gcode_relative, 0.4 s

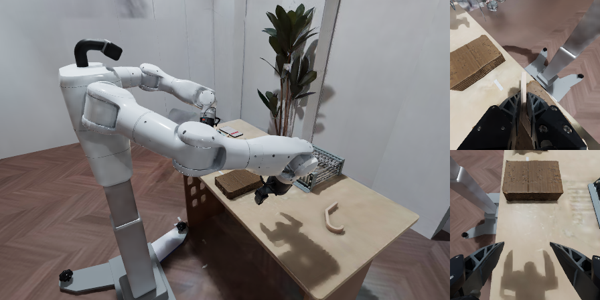R 451 -396 85, -2 42 -91, 100 4 0, 88. L 404 40 93, -34 -41 -84, -77 64 0, 9. Camera -51 -930 688, 44 75 -49, 86 -51 0

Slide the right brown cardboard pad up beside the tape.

T1 G91 G1 X0.0 Y0.0 Z0.0 A-0.1 B0.1 C0.1 S88.6
T2 G91 G1 X-0.5 Y-1.0 Z-25.4 A0.5 B0.0 C0.0 S4.0
